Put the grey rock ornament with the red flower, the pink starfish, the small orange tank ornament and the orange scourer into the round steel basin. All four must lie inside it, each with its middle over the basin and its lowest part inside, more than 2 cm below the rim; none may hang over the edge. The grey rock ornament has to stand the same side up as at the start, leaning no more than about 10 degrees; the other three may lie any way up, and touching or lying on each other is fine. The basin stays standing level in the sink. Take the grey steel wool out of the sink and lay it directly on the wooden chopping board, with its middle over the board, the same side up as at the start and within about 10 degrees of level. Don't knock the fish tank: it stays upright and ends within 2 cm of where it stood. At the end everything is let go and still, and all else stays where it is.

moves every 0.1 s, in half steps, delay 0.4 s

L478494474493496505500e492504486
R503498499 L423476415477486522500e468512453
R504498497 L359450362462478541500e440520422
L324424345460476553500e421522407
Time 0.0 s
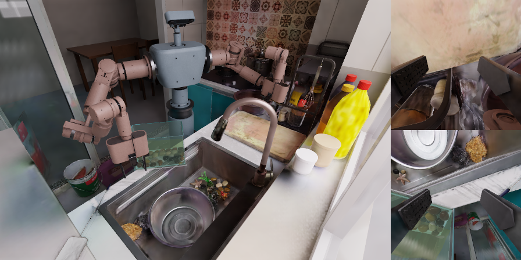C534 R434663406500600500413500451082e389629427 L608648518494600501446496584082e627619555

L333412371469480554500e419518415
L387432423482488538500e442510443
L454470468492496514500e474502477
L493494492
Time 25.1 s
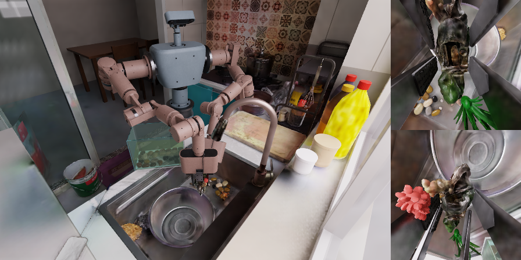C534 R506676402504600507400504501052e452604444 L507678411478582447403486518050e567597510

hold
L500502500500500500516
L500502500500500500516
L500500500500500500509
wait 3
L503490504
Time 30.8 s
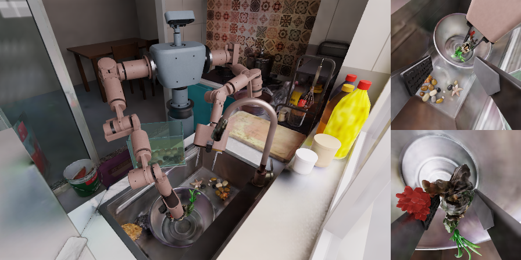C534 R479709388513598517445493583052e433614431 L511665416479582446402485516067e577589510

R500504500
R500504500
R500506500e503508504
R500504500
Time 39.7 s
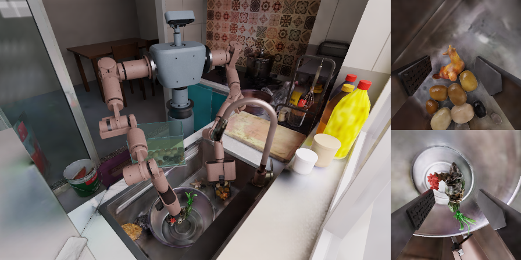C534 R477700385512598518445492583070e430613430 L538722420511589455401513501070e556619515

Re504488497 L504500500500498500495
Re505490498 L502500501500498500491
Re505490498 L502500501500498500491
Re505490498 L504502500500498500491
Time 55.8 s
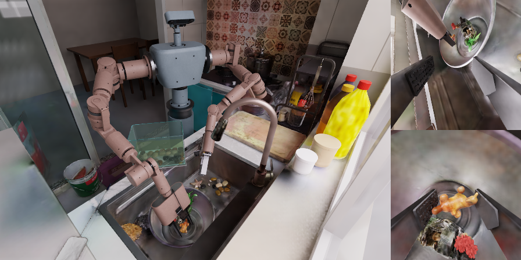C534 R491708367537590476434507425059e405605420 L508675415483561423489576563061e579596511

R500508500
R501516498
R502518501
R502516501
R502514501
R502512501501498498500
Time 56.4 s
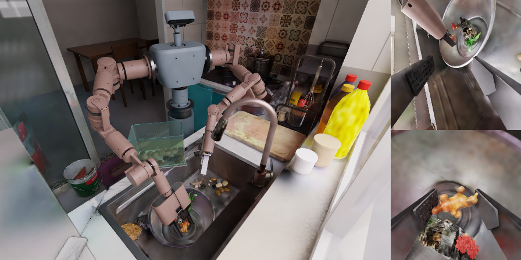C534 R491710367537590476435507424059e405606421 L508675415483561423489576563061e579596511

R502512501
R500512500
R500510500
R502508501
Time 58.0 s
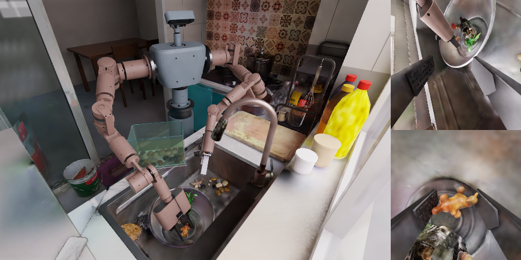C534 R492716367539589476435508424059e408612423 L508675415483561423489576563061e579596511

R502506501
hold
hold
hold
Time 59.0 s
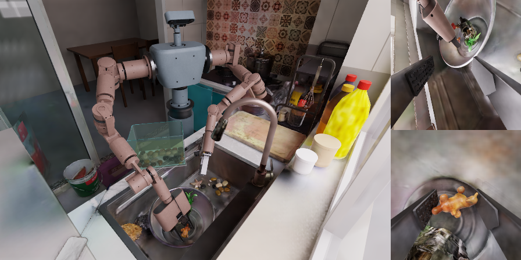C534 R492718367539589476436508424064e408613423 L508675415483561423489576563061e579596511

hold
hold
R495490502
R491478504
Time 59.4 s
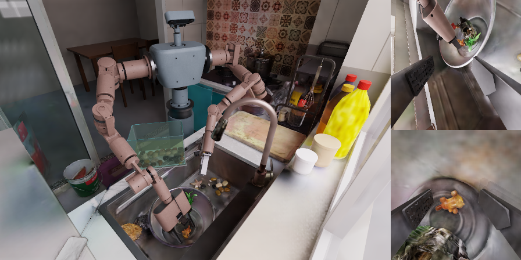C534 R492718367539589476436508424076e407613423 L508675415483561423489576563061e579596511

R488474505
R489474503
R487474502
R487472502
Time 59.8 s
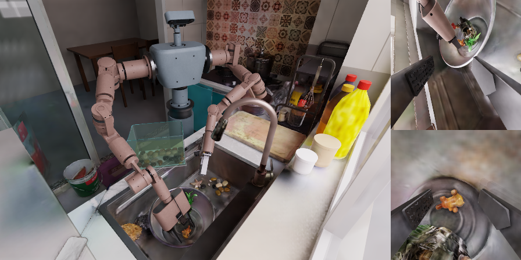C534 R491716368539589476435509424076e406612422 L508675415483561423489576563061e579596511

R489476503
R495488502
R498496499
R498500499
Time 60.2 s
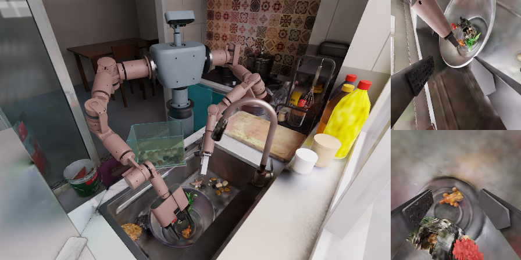C534 R489710369539589476435509424076e402607420 L508675415483561423489576563061e579596511

hold
L502502501e502502501
L509508500503498499500e500506500
L517518498508494498500e497510501
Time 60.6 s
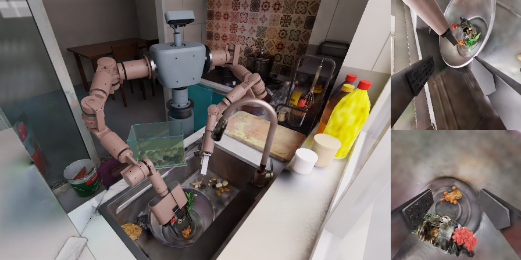C534 R488709369539589476435508424076e400606419 L509676415483562423489576564061e579596511

L522526498511492497500e495516502
L525536500514492499500e495520502
L524546506521492500500e494522503
L523552512524492502500e492524502
L515558522525492504500e491526504
L511562531528492506500e488530505
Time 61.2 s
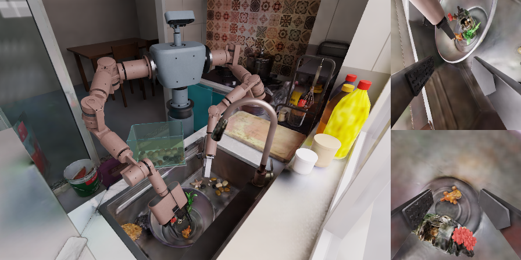C534 R488709369539589476435508424076e400606419 L514681415488567427488572568061e578599512

L500564541531496510500e488530505
L488562548532498513500e488530505
L477560551532500517500e485532506
L465552556530500521500e487530507
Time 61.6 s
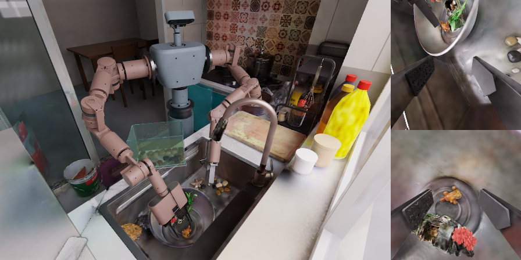C534 R488709369539589476435508424076e400606419 L518693419491580441485558580061e577604512

L458544557529502522500e487530507
L450536555526504523500e486528508
L446526548522502526500e487526507
L448518542518504526500e490522506
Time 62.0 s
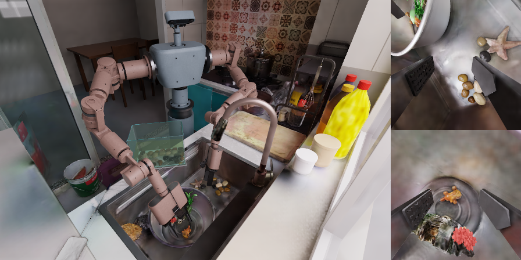C534 R488709369539589476435508424076e400606419 L514705430481590460480536591061e574610514

L453510536515502522500e492518507
L460504528511500517500e493516505
L467502519508502515500e495512504
L481502510504502509500e496508503
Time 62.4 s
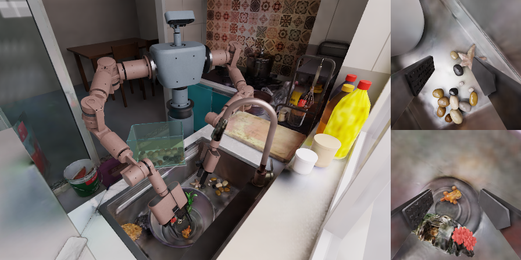C534 R488709369539589476435508424076e400606419 L503711441462590478480516597061e572616515

L494500503e499502502
hold
hold
hold
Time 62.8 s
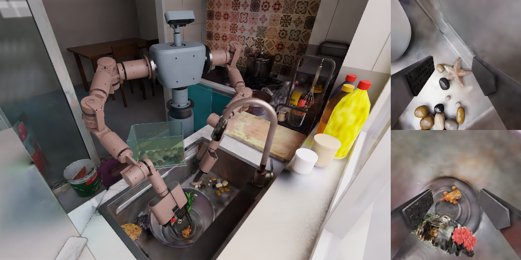C534 R488709369539589476435508424076e400606419 L497711444454587482480510598061e571618516

hold
L497510505502500501495
L496518507502502501495
L493520508501502503491
L493518508501502503491
L495516504502502501491
L497516501502500501491
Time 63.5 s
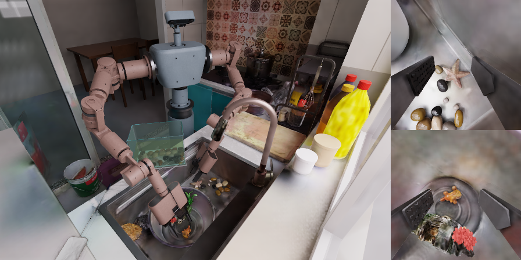C534 R488709369539589476435508424076e400606419 L497713445453587483481509598056e570619516

L496514500500500500491
L496512498500500500491
L498512499500500500491
L498510499500500500493
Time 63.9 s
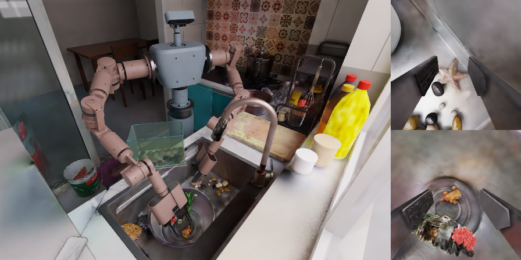C534 R488709369539589476435508424076e400606419 L496717446452586484481508598043e567622517

L498510499
L498508499
L497508501
L497506501
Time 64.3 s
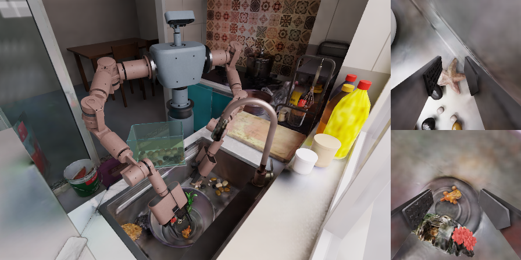C534 R488709369539589476435508424076e400606419 L496719445452586484482508598033e565623518

L498506499
L500506500
L497504501e501494498
L498504499
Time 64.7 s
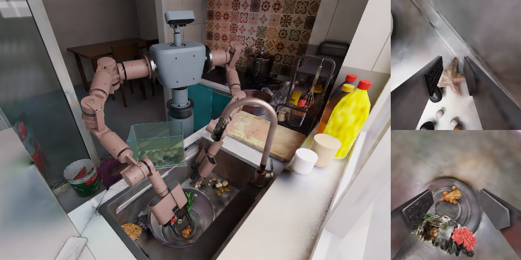C534 R488709369539589476435508424076e400606419 L496721445452586484482508598033e563624518

L501504498
L500506500
L500504500
L500504500
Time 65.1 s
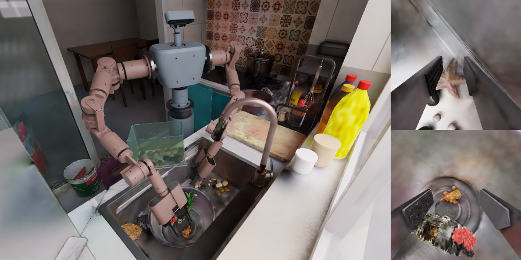C534 R488709369539589476435508424076e400606419 L495722445452586484482508598033e562624518

L498504499
L498506499
L498506499
L497504501e503498499
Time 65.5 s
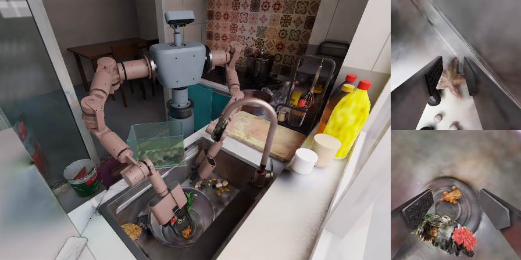C534 R488709369539589476435508424076e400606419 L496722445452586484482508598033e560624518

Le505496498
hold
hold
hold
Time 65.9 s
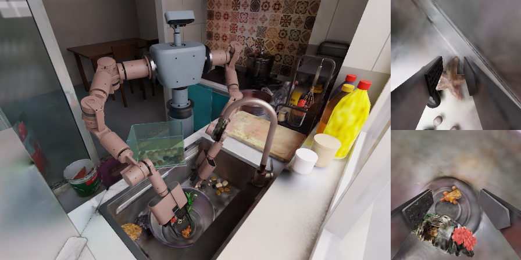C534 R488709369539589476435508424076e400606419 L495724445452586484481507598033e559624518

L500502500
hold
hold
hold
hold
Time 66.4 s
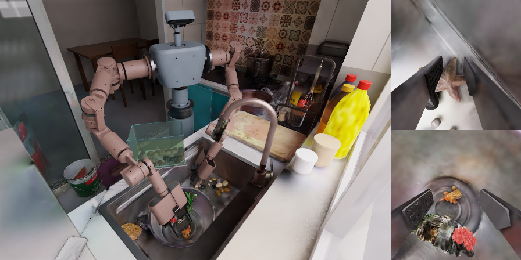C534 R488709369539589476435508424076e400606419 L495724445452586484482508598033e559624518

hold
L500502500499500502495
L500502500499500502495
L500500500500500500495
L500500500500500500495
L500500500500500500495
L500500500500500500495
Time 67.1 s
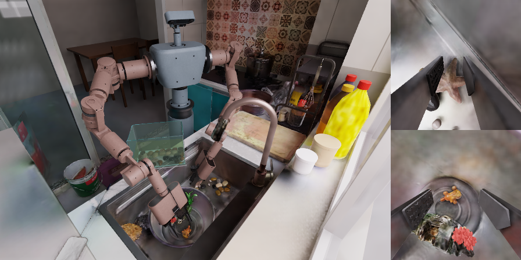C534 R488709369539589476435508424076e400606419 L495724445452586484482508598028e558624518

L500500500500500500495
L500500500500500500495
L500500500500500500495
L500500500500500500495
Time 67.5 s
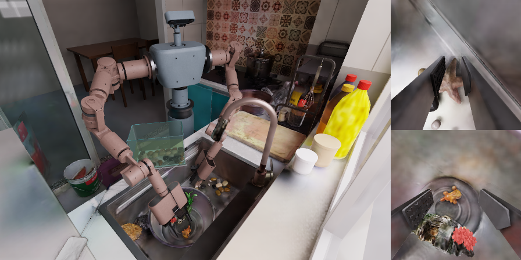C534 R488709369539589476435508424076e400606419 L495724445452586484482508598023e558624518

L500500500500500500495
L500500500500500500495
L500500500500500500495
L500500500500500500495
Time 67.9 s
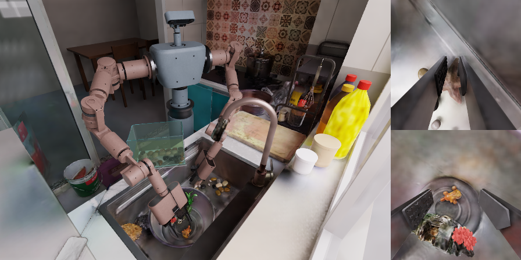C534 R488709369539589476435508424076e400606419 L495724445452586484482508598017e558624518

L501500498500500500508
L500488500
L500476500
L501472498
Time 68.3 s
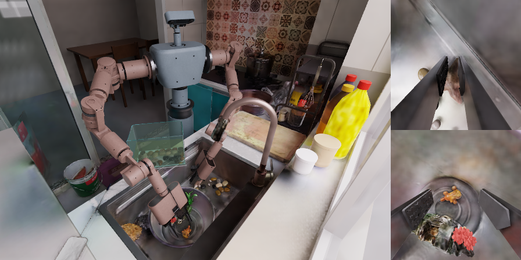C534 R488709369539589476435508424076e400606419 L495724445452586484482508598016e559624518

L504472497
L503472499
L501472498
L502484496
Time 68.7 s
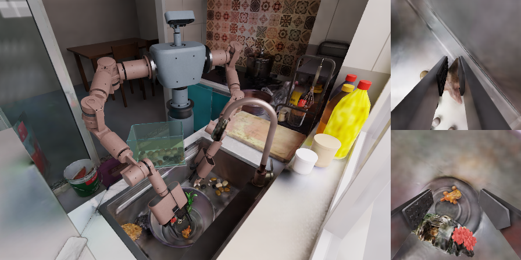C534 R488709369539589476435508424076e400606419 L494720445451586484482507598016e562622517

L502496496
hold
hold
hold
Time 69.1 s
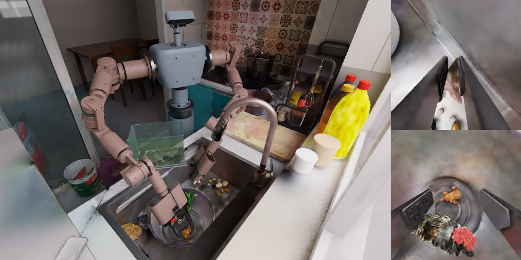C534 R488709369539589476435508424076e400606419 L494715445451586484482508598016e566619516

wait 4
R511480517505494498500e496492498
R536426567516478495500e484468491
R558360620525460488500e471444486
R557316651527448483500e460432485
R533318648521448482500e461436488
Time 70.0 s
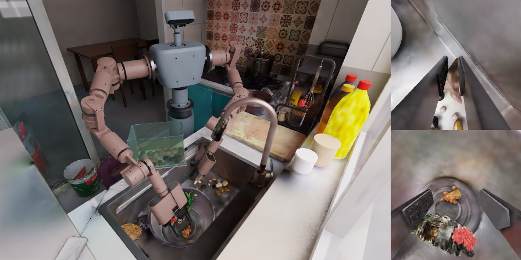C534 R490706373540590481439511421076e398602419 L495715445451586484482508598016e566619516

R514372601512464486500e472456494
R501446537505486496500e489482499
R498490504
R500500500
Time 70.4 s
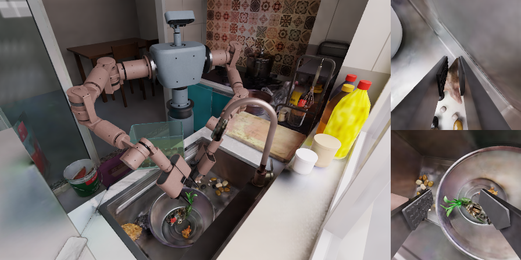C534 R500674401551585511470529409076e394595417 L495715445451586484482508598016e566619516

hold
hold
L506488489490510497500e510492499
L517460461466534486500e527474492
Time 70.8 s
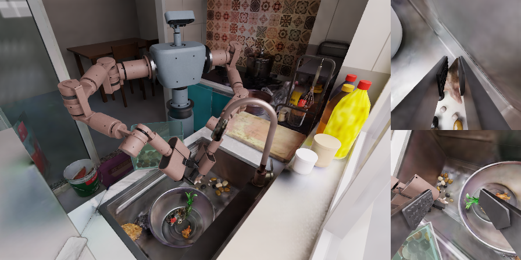C534 R500667406552584516477532408076e391590416 L495715445451586484482508598016e567618515

L523424433441558475500e541454488
L519400424430570469500e548442487
L511398438437566470500e542444489
L504428463458544482500e531460494
L501470485483516493500e513482498
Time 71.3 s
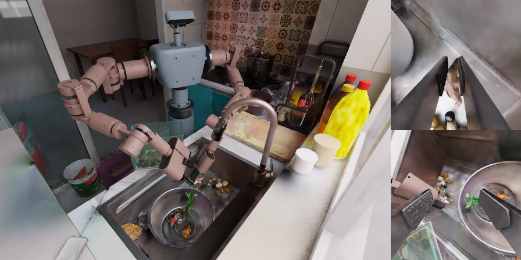C534 R500667406552584516477532408076e391590416 L496707438454585475508532594016e570614514

L502494496
hold
hold
hold
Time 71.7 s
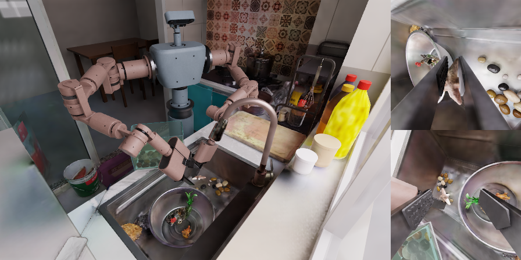C534 R500667406552584516477532408076e391590416 L498692429456582462543556571016e577606513

L504498489491506495500e500500500
L516494458468524483500e503500499
L522486435446546469500e506500501
L514476432433560459500e508500502
L499474447433564459500e511498501
L491480470445558463500e508498502
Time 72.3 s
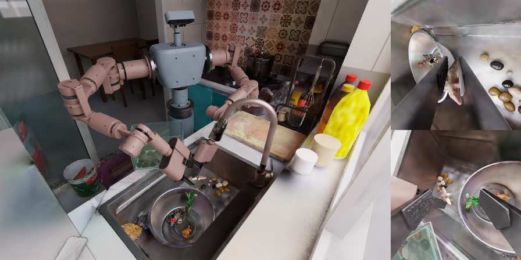C534 R500667406552584516477532408076e391590416 L499691423458578454557562553016e577606513

L491488488468538476500e504500500
L495496497490514490500e502500501
hold
hold
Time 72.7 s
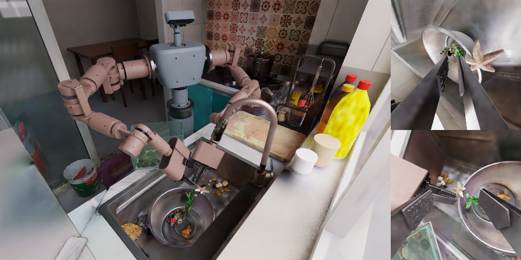C534 R500667406552584516477532408076e391590416 L499686414455567441585553495015e579605513

hold
hold
L500500500499500502536
L500500500499500502536
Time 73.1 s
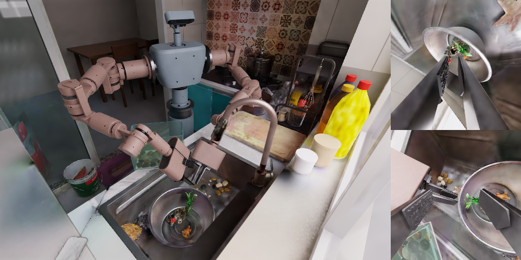C534 R500667406552584516477532408076e391590416 L499686413455566440586550491015e579606513

L500502500500500500512
hold
hold
hold
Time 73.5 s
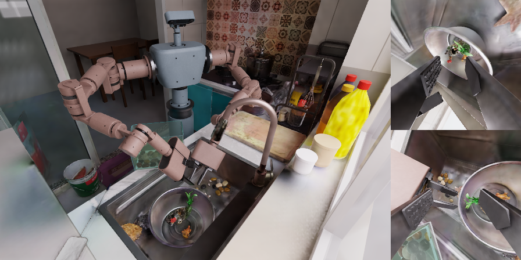C534 R500667406552584516477532408076e391590416 L498686413454566440586551491050e579606513

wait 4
Le502500501
L502500501502498501500e502500501
L501502503504494505500e502500501
L501504503507490508500e500502500
L504506502509488509500e500502500
L505508503510486510500e500502500
L505508503511484513500e500502500
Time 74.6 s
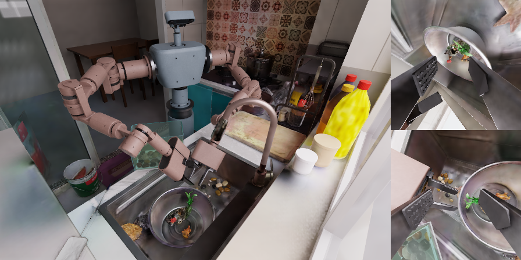C534 R500668406552584516477532408076e391590416 L499686413455566440584553495050e579606513

L504510505513480514500e502504501
L506510506515478515500e500504500
L506510506516478518500e500504500
L507512504517476518500e499504502
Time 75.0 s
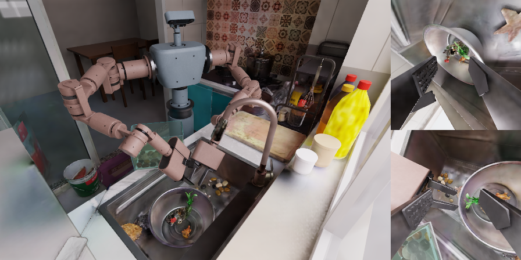C534 R500668406552584516477532408076e391590416 L500688414456567440579561510050e579606513

L506514506519472519500e499504502
L506514506520470522500e499504502
L509514505518470521500e502504501
L508514507520468522500e502504501
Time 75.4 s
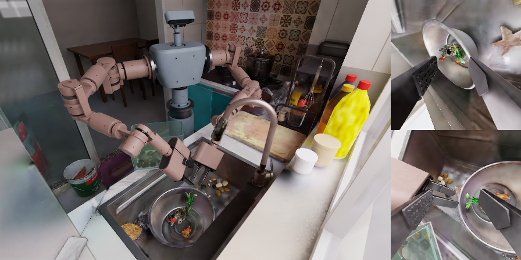C534 R500668406552584516477532408076e391590416 L501690415457568441568567528050e579607514

L508514507520468522500e502506501
L508514507519468524500e502506501
L508514507519468524500e502504501
L510516507520466522500e501504503
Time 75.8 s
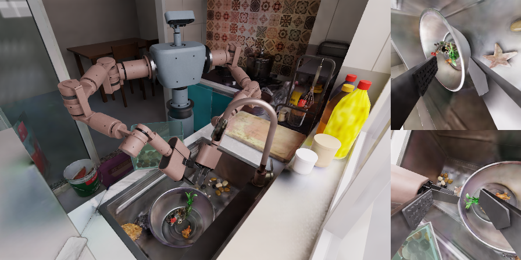C534 R500668406552584516477532408076e391590416 L502693416459570441542571556050e579608514

L508514507521464525500e499506502
L510514507521464525500e501506503
L510516507519464524500e501504503
L508514507517466523500e499504502
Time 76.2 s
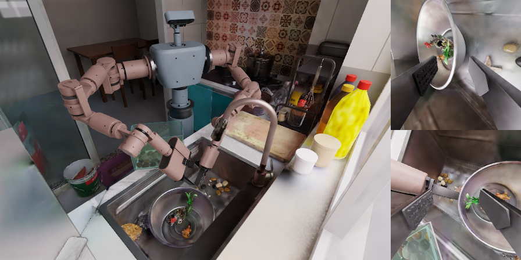C534 R500668406552584516477532408076e391590416 L504695417461571442515567572050e579609514

L510514507518466521500e499504502
L510514507518466521500e499506502
L508512507517466523500e501506503
L506512506515466522500e501504503
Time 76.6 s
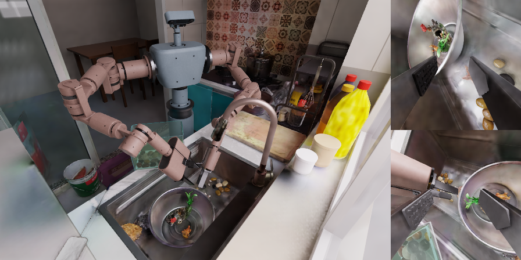C534 R500668406552584516477532408076e391590416 L505698418463573442481555581050e579610515

L509512505515470519500e499504502
L508512507515472519500e501504503
L508512507515470519500e501504503
L507510504512472516500e499504502
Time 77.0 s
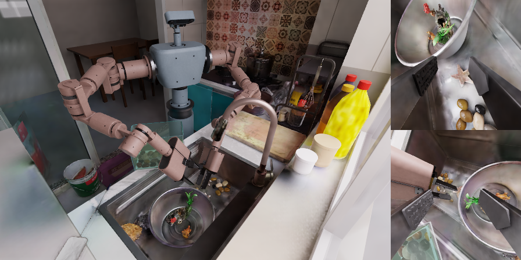C534 R500668406552584516477532408076e391590416 L507701419466575443448536578050e580611515

L507508504510476515500e500502500
L504508505508478514500e502502501
L505508503509480512500e502504501
L505506503508484511500e502502501
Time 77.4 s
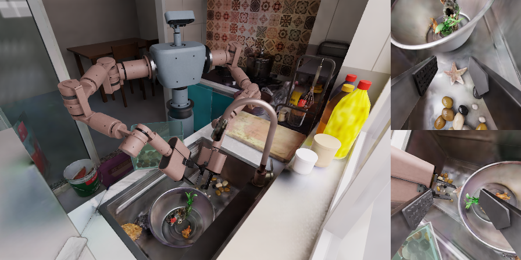C534 R500668406552584516477532408076e391590416 L509703420468576443430521568050e580612515

L503504504506484510500e502502501
L504504502503490506500e500502500
L504504502504492505500e500502500
L502502501504496502500e500500500
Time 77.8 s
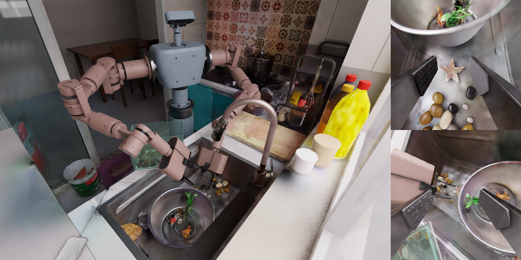C534 R500668406552584516477532408076e391590416 L510705421469577444419509557050e580612515

Le500500500
hold
hold
hold
